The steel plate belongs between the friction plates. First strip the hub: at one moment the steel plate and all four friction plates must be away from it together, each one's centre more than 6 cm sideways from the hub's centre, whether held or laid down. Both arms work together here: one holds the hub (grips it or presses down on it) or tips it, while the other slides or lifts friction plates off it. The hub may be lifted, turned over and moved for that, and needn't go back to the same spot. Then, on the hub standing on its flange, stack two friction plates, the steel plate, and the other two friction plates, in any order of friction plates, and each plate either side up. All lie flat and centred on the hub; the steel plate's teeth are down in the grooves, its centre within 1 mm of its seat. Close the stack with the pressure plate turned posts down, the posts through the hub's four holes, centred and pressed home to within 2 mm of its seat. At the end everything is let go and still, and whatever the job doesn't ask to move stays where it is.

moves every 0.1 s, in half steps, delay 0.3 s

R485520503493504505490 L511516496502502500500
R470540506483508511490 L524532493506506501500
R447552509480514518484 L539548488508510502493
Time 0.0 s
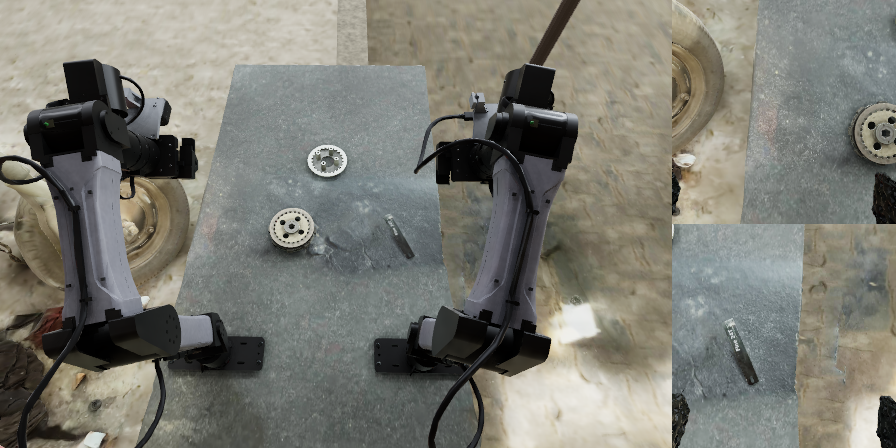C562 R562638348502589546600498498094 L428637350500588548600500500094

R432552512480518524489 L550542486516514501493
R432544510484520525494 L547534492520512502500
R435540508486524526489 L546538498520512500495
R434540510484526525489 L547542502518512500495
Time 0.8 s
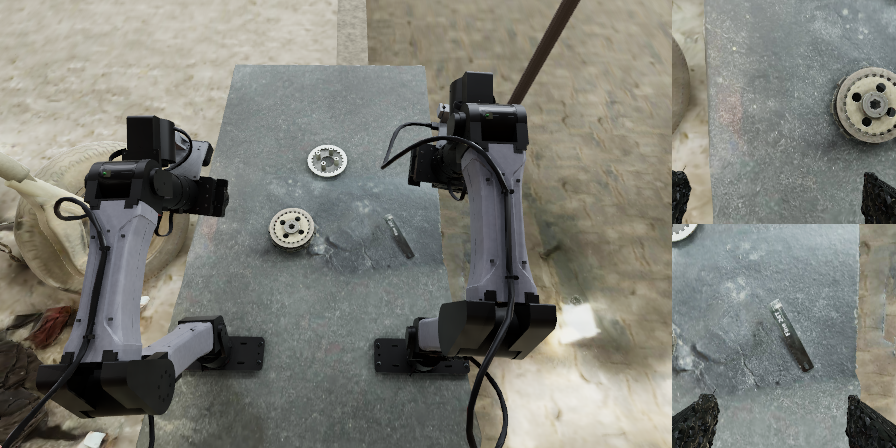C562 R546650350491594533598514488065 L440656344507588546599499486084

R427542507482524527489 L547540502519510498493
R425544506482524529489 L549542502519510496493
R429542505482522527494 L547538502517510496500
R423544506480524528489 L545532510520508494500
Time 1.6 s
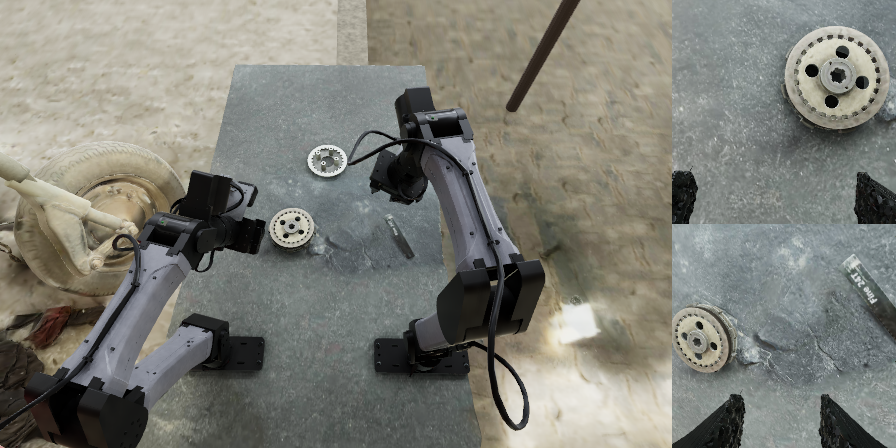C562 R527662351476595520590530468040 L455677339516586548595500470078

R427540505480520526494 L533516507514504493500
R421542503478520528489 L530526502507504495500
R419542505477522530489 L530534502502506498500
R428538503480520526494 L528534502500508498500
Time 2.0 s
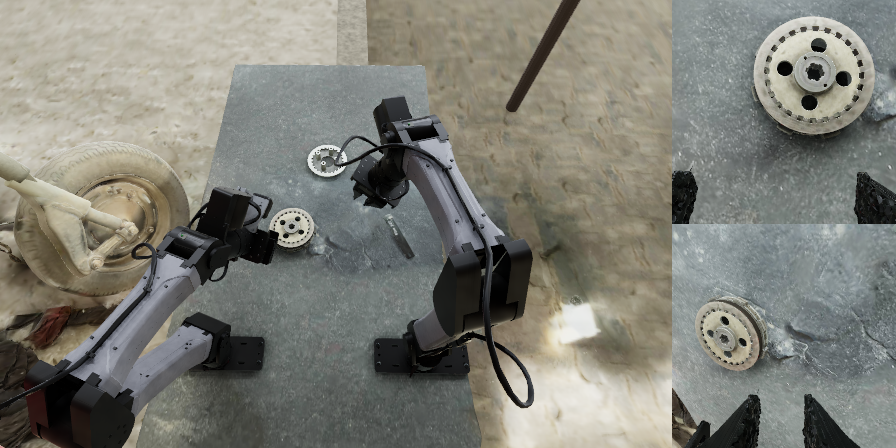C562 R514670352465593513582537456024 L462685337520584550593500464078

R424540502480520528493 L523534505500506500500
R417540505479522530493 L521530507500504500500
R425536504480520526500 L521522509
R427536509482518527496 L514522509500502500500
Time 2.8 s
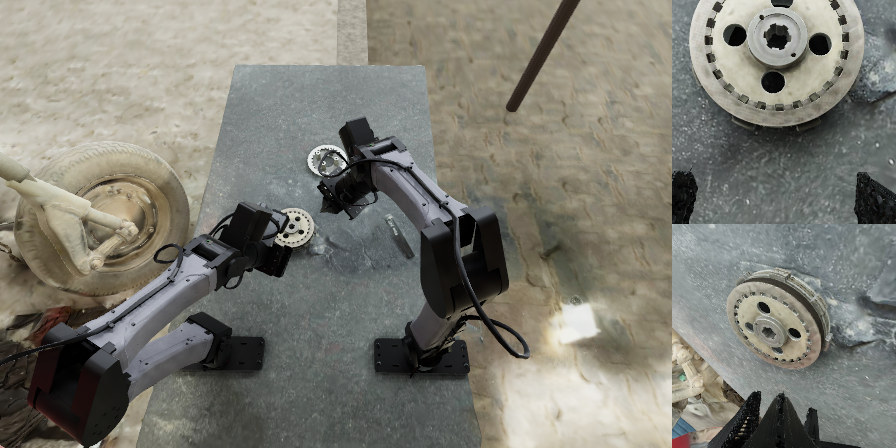C562 R494683353447584506563544436000 L467698335521587544590500457078

R469520501494504509500 L503504505502500500500
R470526496492502507500 L503506503
R475528493491500504500 L503506503500500502500
R477522493493500505500 L503502503
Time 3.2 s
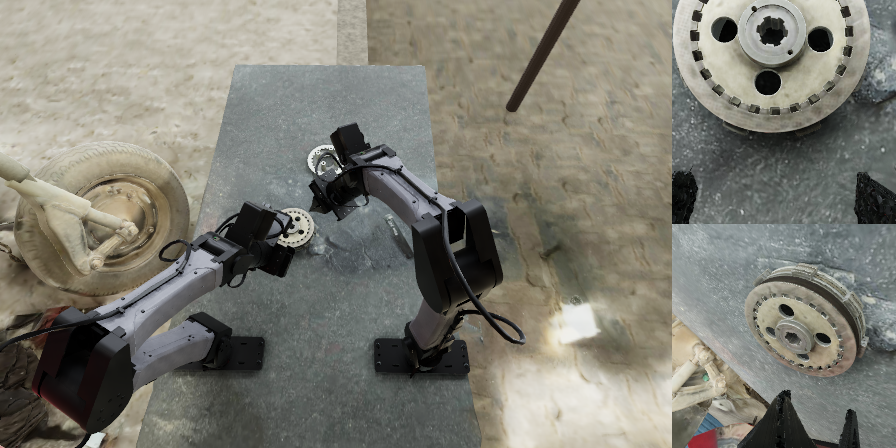C562 R488686355441581508556547432000 L468700336520588542590500457078

R477520491495498505500
R477520491495498505500 L503498503
R478520489495498505500 L503498503
R482518490493498505500 L503498505
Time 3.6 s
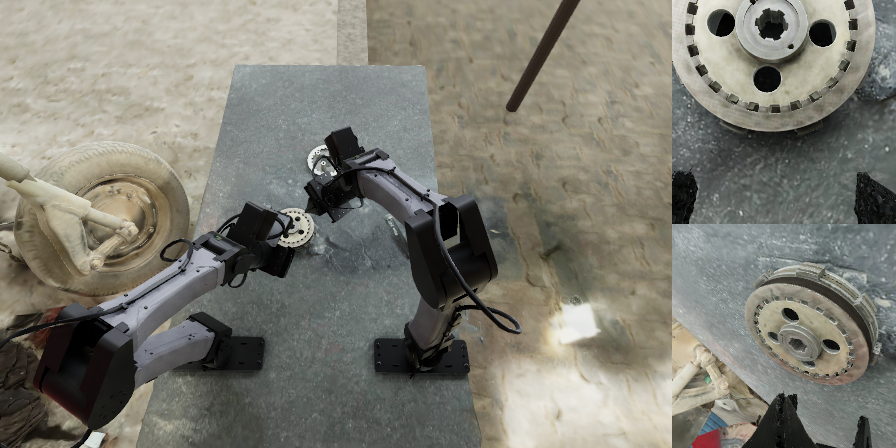C562 R485688356441580508555547431000 L468702336520589541590500457078

R486516487493498505500 L503498505
R488512489493498503500 L503498505
R490512488493498503500 L503498503
R490510488493498503500 L503498503
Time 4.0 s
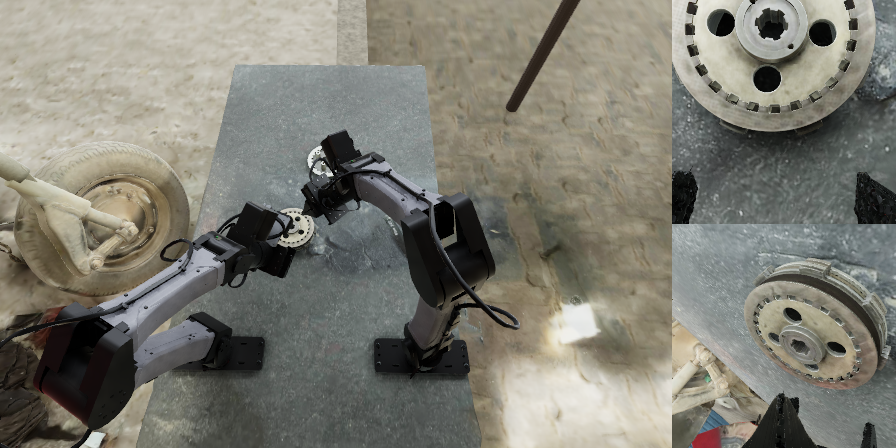C562 R483690355440579507555548431000 L468702336520589541590500457078

R492510490493498503500 L502498502
R492510488493498503500 L502498502
R492510488493498503500
R492510488493498503500
R492512488491498502500
R492512488492498500500
R494510490494498501500
R494506490
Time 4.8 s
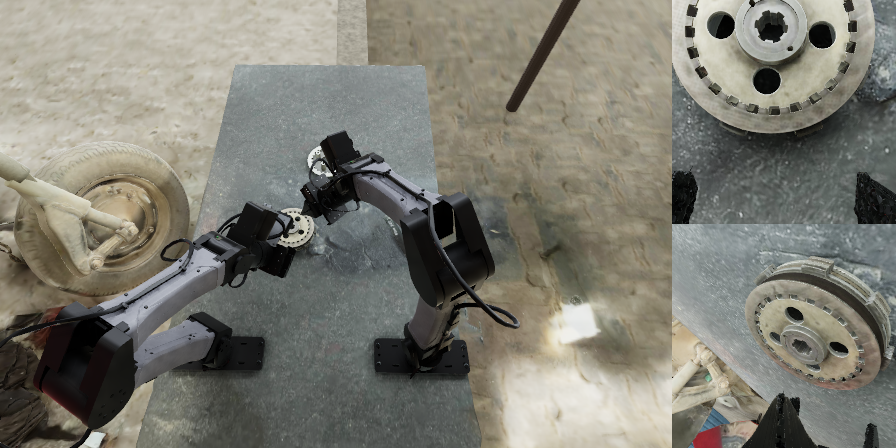C562 R483690355439579507554548431000 L468702336520589541590500457078

R496504491
R496504491
R496504491
R496504491
R496504491
R497504493
R499504496
R499504496
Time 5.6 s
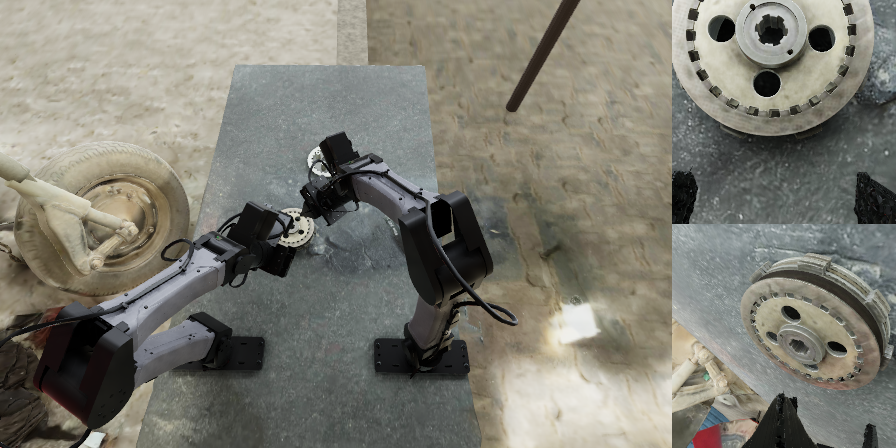C562 R482691355439579506555547431000 L468701336520589542590500457078

R500504498
R500504498
R500506498
R500504498
R500504498
R500504498
R496510499
R491518502498502502500
R483530502
R477536503
R480528506
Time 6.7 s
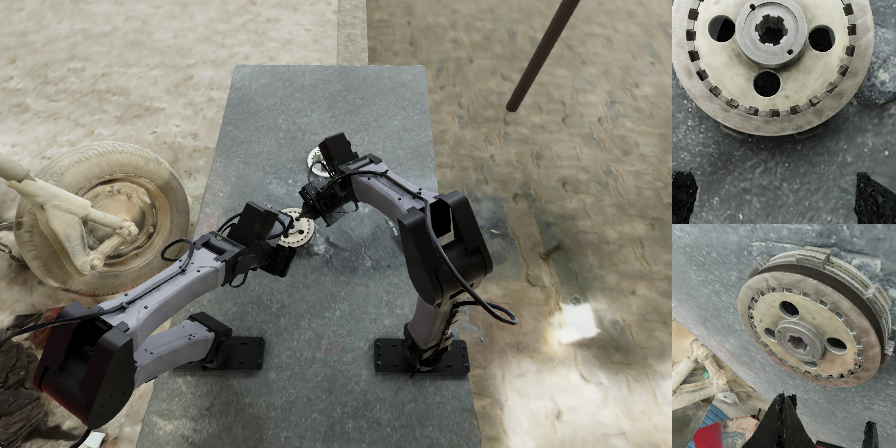C562 R482691354439579505555547430000 L468701336520589542590500457078

R484524509
R487522512503500503500
R488524510
R490528506
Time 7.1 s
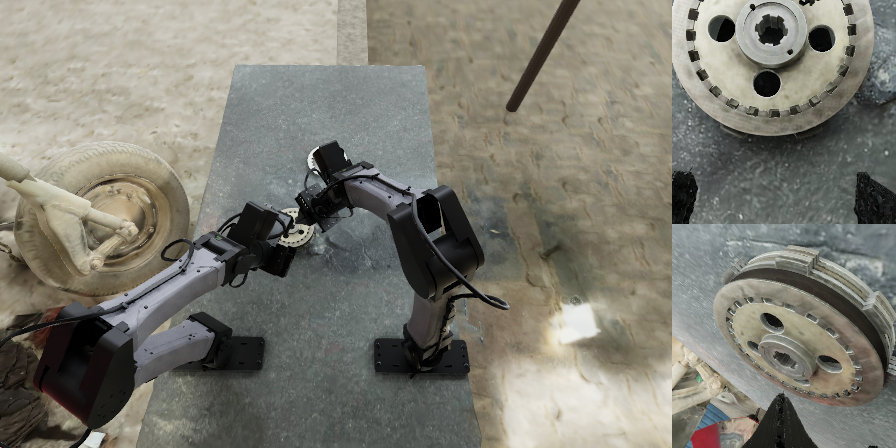C562 R479697353439579503555545429000 L468701336520589542590500457078

R491526502
R493524505
R492520507
R495522503
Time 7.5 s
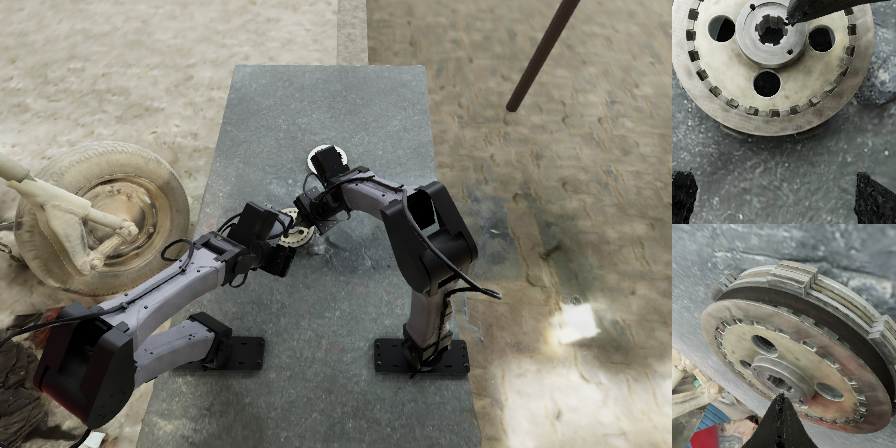C562 R478701353438579503555545430000 L468701336520589542590500457078

R498526500498500498500
R501526496
R505526495495502495500
R508526493495502493500
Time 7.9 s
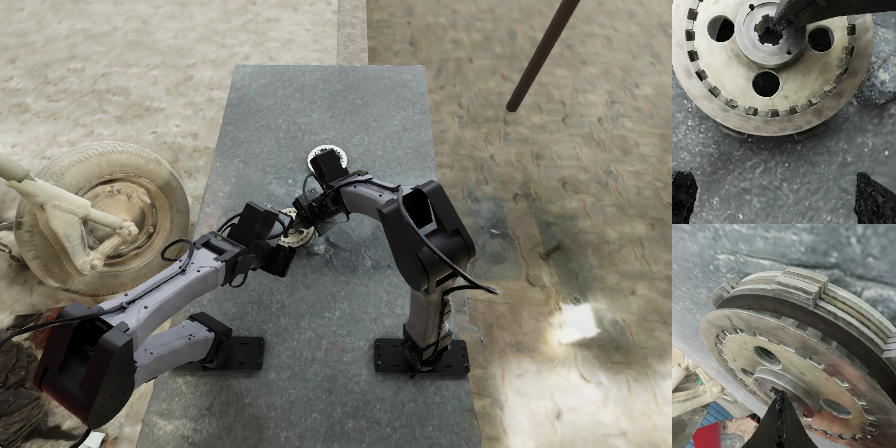C562 R476702354436577504554548431000 L468701336520589542590500457078

R508524493495502493500
R510524494495502493500
R510524494496502491500
R510526494496502491500
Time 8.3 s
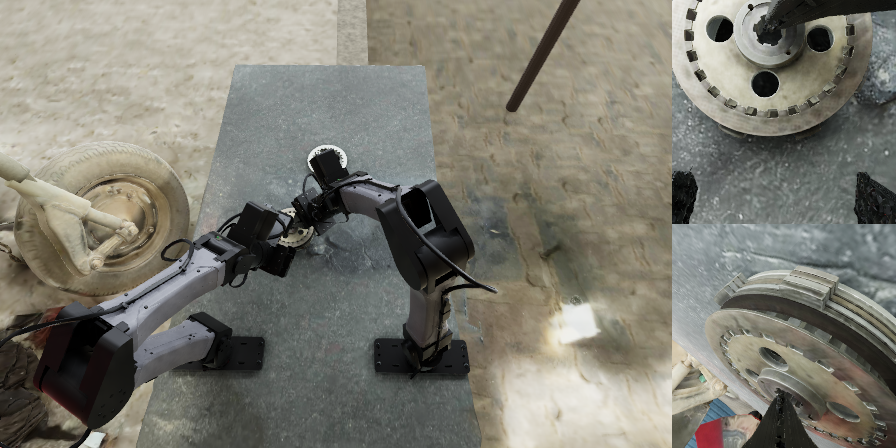C562 R475702354435576504553550431000 L468701336520589542590500457078

R510526494496502491500
R510524494495502493500
R510526494495502493500
R510526494496502491500
R510526494496502491500
R510526494496502491500
R510526494496502491500
R510526494496502491500
R510526494496502491500
R510524494495502493500
R510524492493500492500
R510522492495500493500 L498502508500498500500
R510524492496502491500 L495504513
R510522492496502491500 L500512520
R510522492496502491500 L505518526
R510522492493502492500 L507524526
R510522492493500492500 L507522526500498500500
R510520492493500492500 L504514519
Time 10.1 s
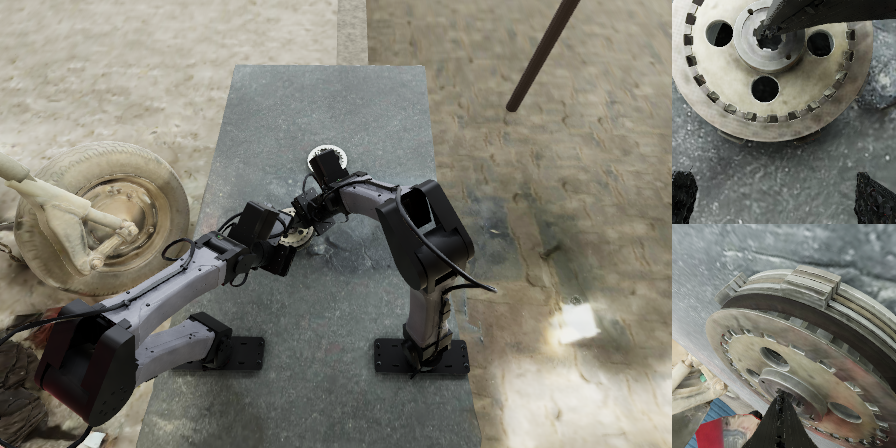C562 R475702354435576504553550431000 L469702337520589542590500457078

R510520494496502491500 L501514516
R510520494496502491500 L501514515500498502500
R511520494496502491500 L497516512
R510518492493502492500 L496512509
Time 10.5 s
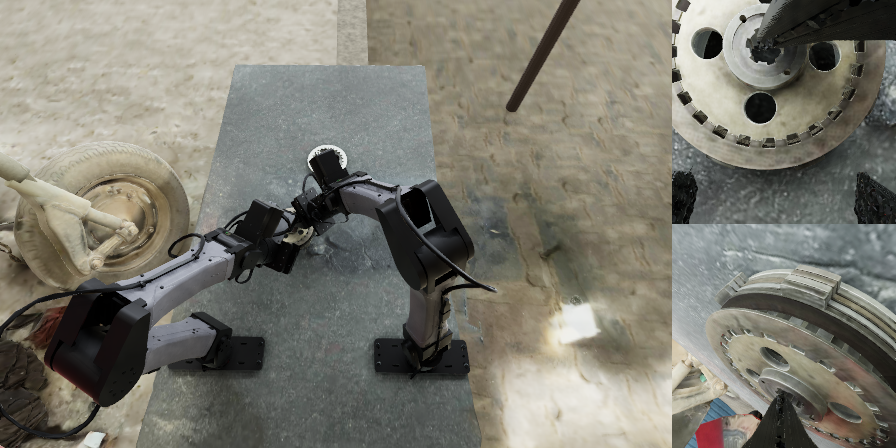C562 R475702354435576504553550431000 L470705339519589541590500457078

R510518492493502492500 L496506507
R510518492495502493500 L496504507
R511518494496502491500 L495506505
R512518492496502491500 L495506505
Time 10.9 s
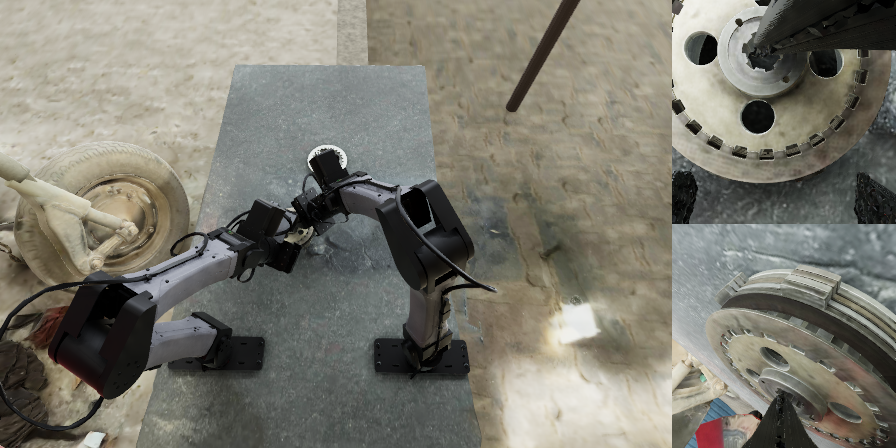C562 R475702354435576504553550431000 L470706340519589541590500457078

R512516492496502491500 L495506505
R510516492496502491500 L495506505
R510514492493502492500 L493506505
R510514492493500492500 L493506505
R510514492493500492500 L495504505
R510514494496502491500 L495504505
R510512494496502491500 L495504505
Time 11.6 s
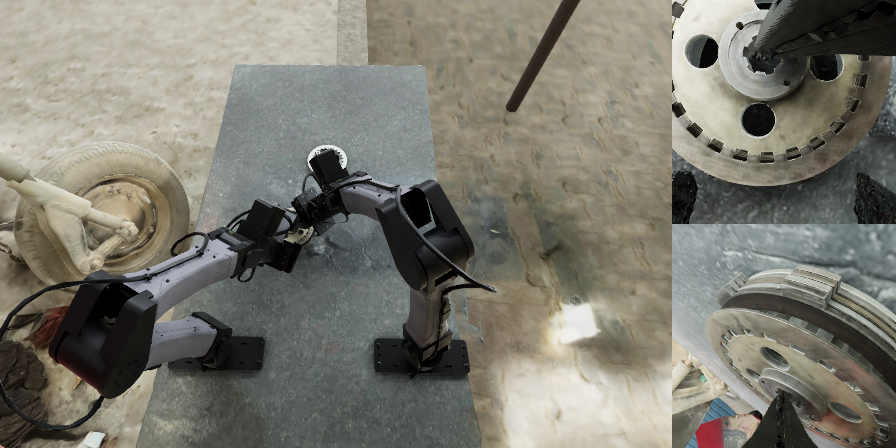C562 R475702354435576504553550431000 L470706340519589541590500457078

R510512494496502491500 L495504505
R510510494495500493500 L495504505
R510510494495500493500 L495504505
R510510494495502493500 L495504503
R510510494496502491500 L495504503
R510510494496502491500 L495504503
R510510494496502491500 L495504503
R510508494495502493500 L495504503
R510508494495500493500 L495502503
R510510494495500493500 L495502503
R510510494495500493500 L495502503
R510510494496500491500 L495504503
R509510496496500491500 L495502503
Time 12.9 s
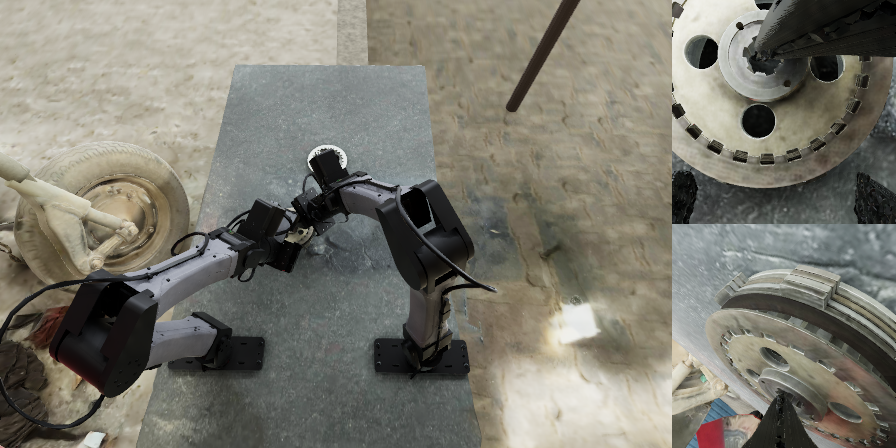C562 R475702354435576504553550431000 L470707341519589541590500457078

R509512496496500491500 L498486500500500500500
R509512496496500491500 L503468497500502500500
R509512496496500491500 L501454488500504498500
R510512494495500493500 L498440481503506497500
R510510494495500493500 L499420484510506492500
R510510494496500491500 L501412484514506491500
R509508496496500491500 L504420489514506491500
R510508494496500491500 L506432491512508492500
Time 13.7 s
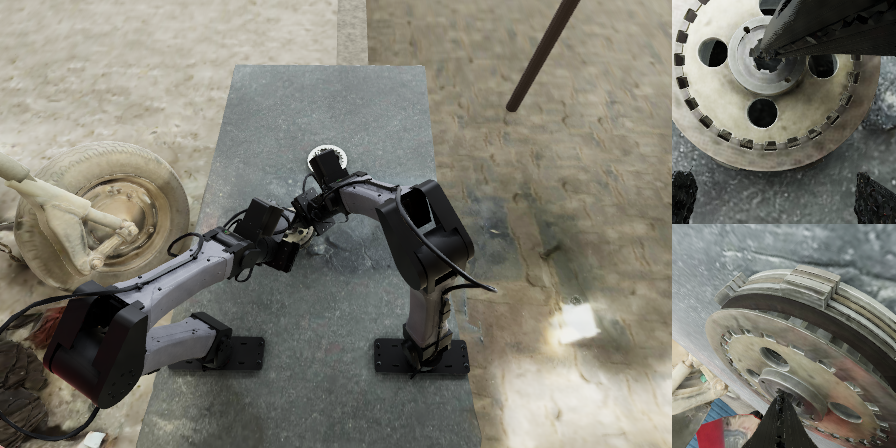C562 R475702354435576504553550431000 L470702340520588543590500457078

R510506494496500491500 L506454491505508497500
R510506494496500491500 L506468491502508498500
R510504494495500493500 L503494495498506500500
R510504494495500493500 L498514498496504501500
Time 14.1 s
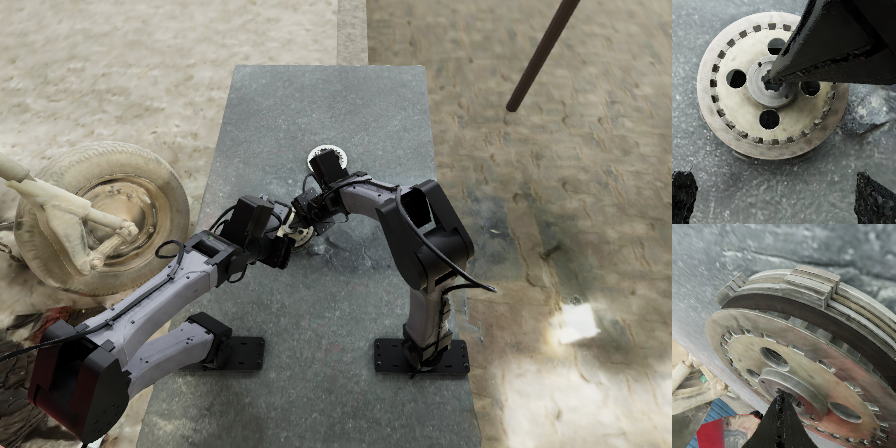C562 R475702354435576504553550431000 L469693339524583550590500457078

R510504494496500491500 L498514498
R510502494496500491500 L497524495493502503500
R509502496496500491500 L497526497493502503500
R510502494496500491500 L500520498
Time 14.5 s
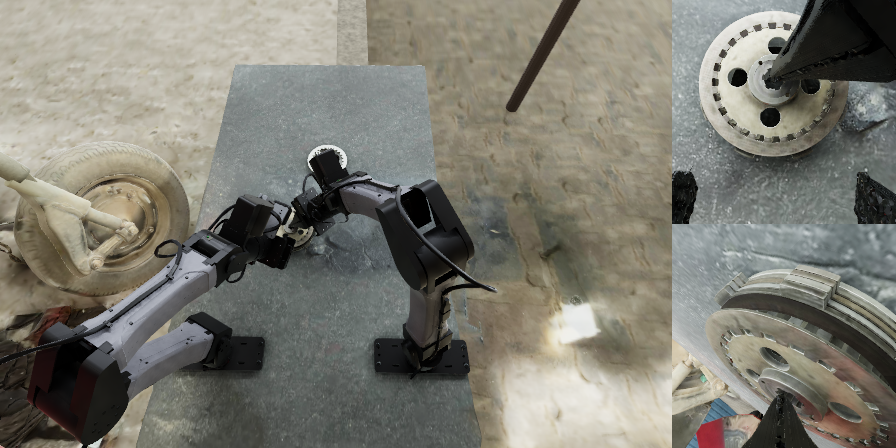C562 R475702354435576504553550431000 L469693339523584549590501457078

R510502494496500491500 L500518498496502501500
R510502494495500493500 L500514498
R510502494495500493500 L498516498496502499500
R510502494496500491500 L499518496496502501500
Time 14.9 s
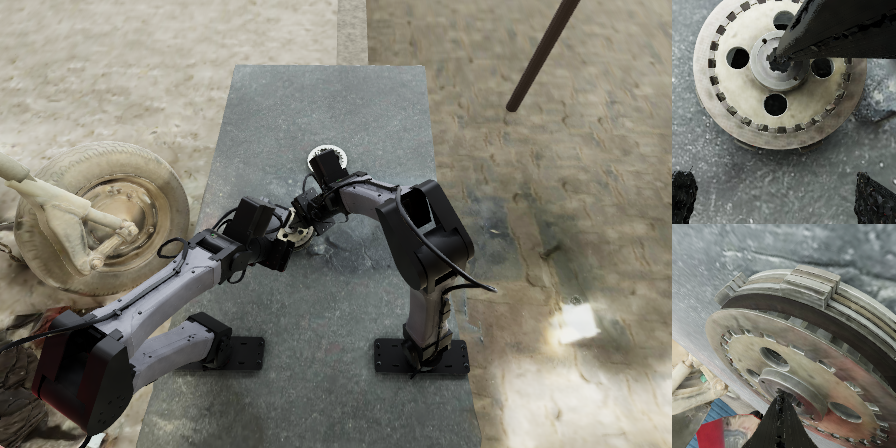C562 R475702354435576504553549431000 L468697338520587545591501458078

R510502494496500491500 L500512498
R509502496496500491500 L503512497496504499500
R510502494495500493500 L501514494496504499500
R510502494495500493500 L501514494
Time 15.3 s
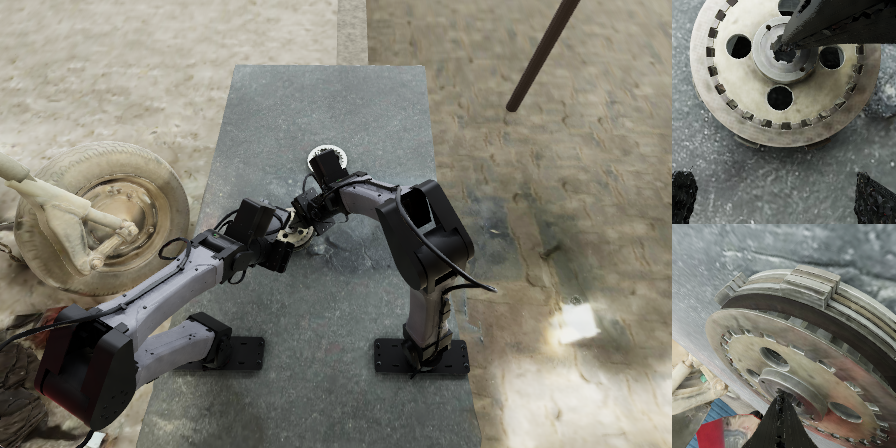C562 R475702354435576504553549431000 L467700338519588544591501459078

R510502494496500491500 L501510494
R510502494496500491500 L503502497
R510502494496500491500 L504500499
R510502494496500491500 L504500499
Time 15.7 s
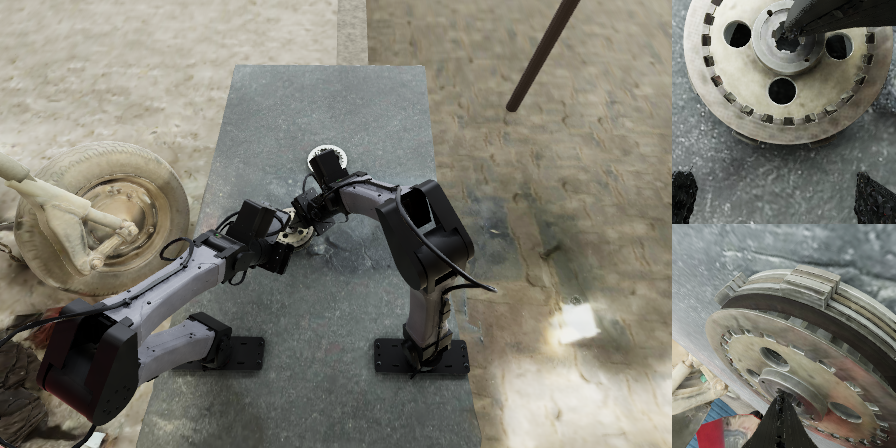C562 R475702354435576504553549431000 L467702338518589542591501459078

R509502496495500493500 L504500499
R509502496497500493500 L503500497
R507502497 L503500497
R506504499 L503500497
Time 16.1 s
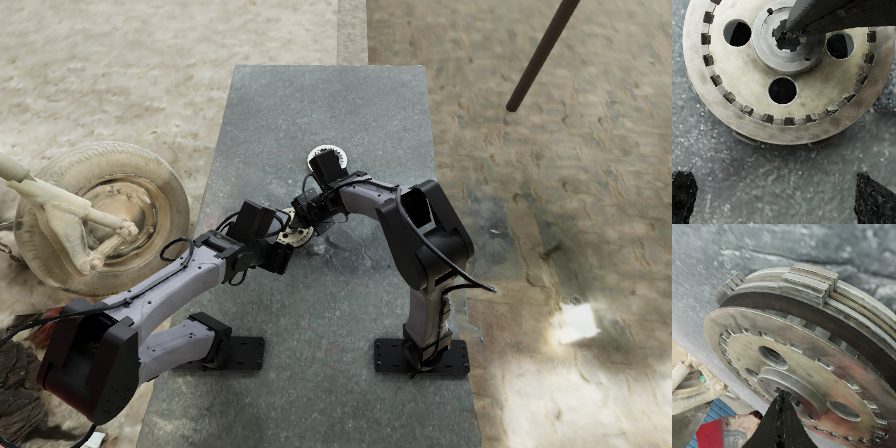C562 R475702354435576504553549430000 L467702338518589543591501459078

R506504499 L503500497
R506504499 L503500497
R506504499 L503500497
R507504497 L505498497
R506504499 L505498497
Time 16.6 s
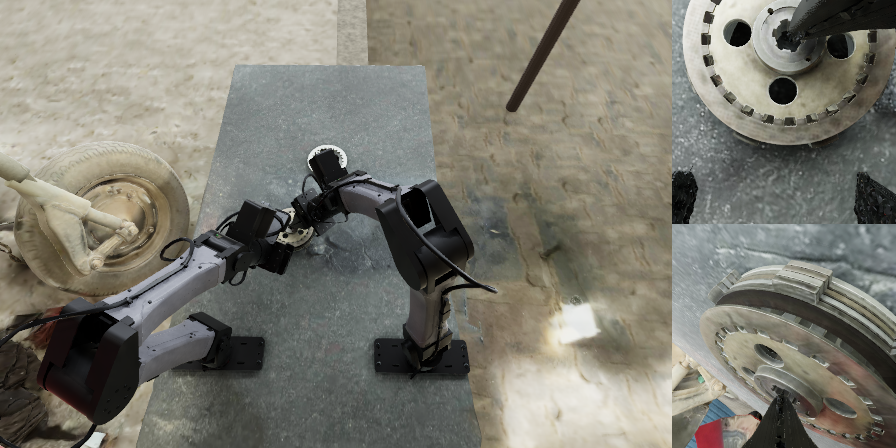C562 R475702354435576503553548430000 L467702338518589542591501459078

R506506499 L504498499
R506506499 L504498499
R506506499 L504498499
R506506499 L504498499
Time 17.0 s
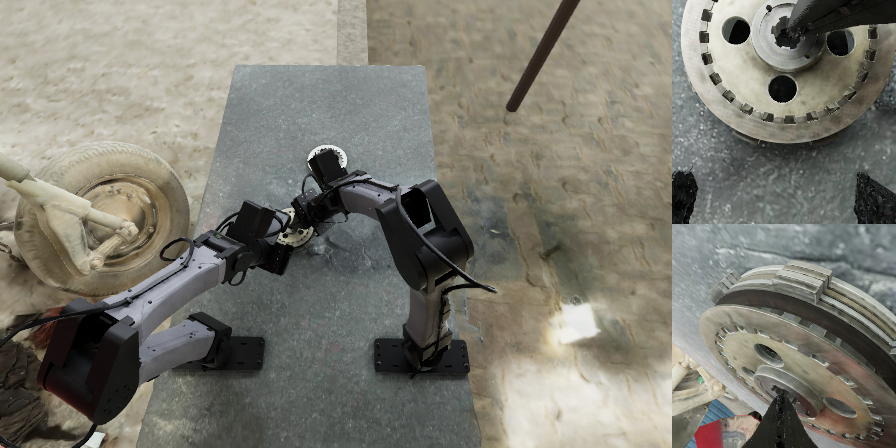C562 R475702354436577503553548430000 L466703338518589542591501458078

R506506499 L504498499
R506506499 L504498499
R506506499 L502498498
R506508499
R504508499
R504508499
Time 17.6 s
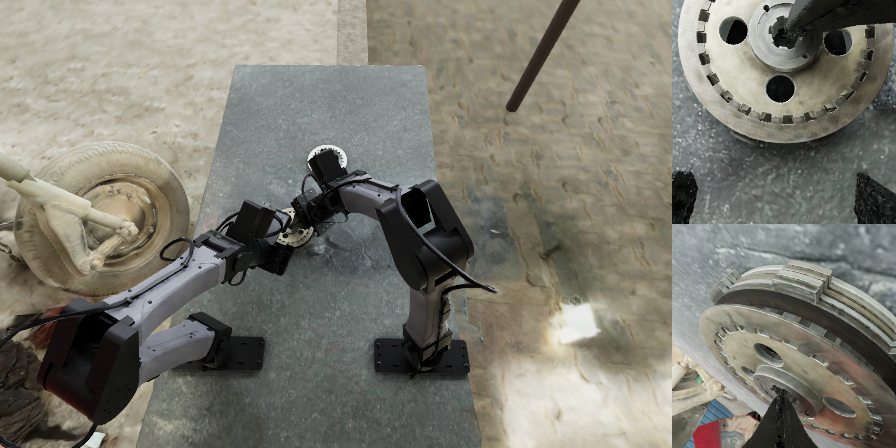C562 R476702354436577503554548431000 L467703338519589542591501458078

R504506499
R504508499
R504508499 L502502511
R504508499 L504504519
R504508499 L509512526
R504508499 L513518527
R504508499 L511510523
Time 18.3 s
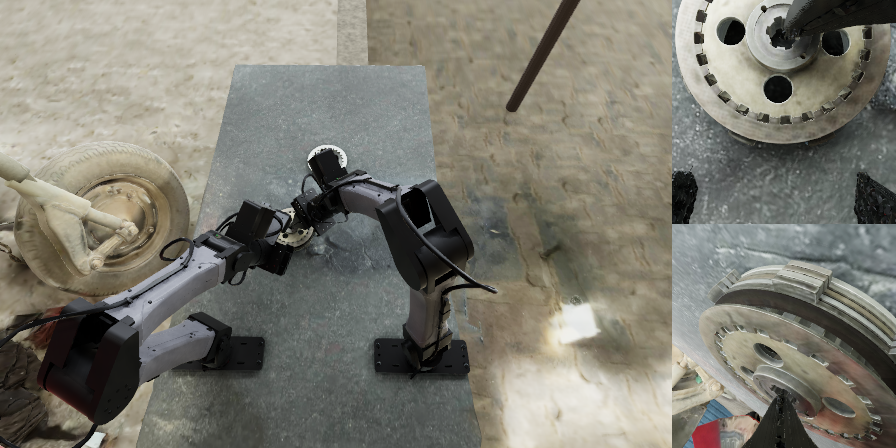C562 R476702354436577503554548431000 L467703338519589542590500457077

R504508499 L512508521
R504506499 L510508519
R504506499 L507510514
R504506499 L505508507
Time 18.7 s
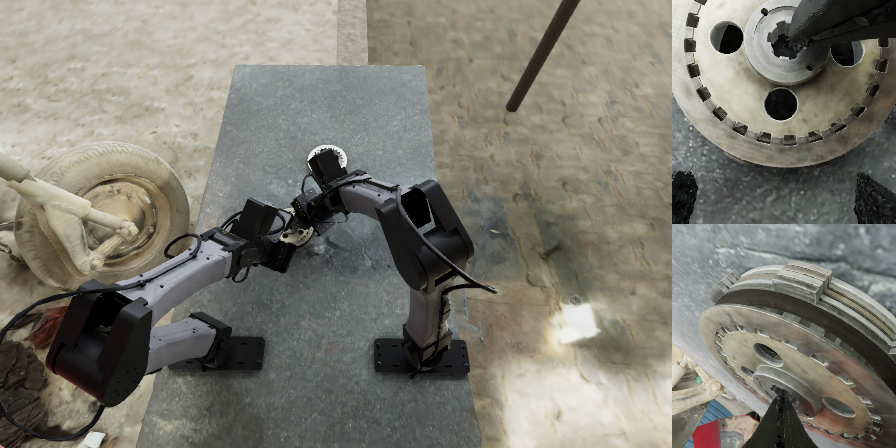C562 R476702354436577503554548431000 L468706340519589541590501457077

R504506499 L501506504
R504504499 L502506502
R504504499 L500506500
R504504499 L500508500
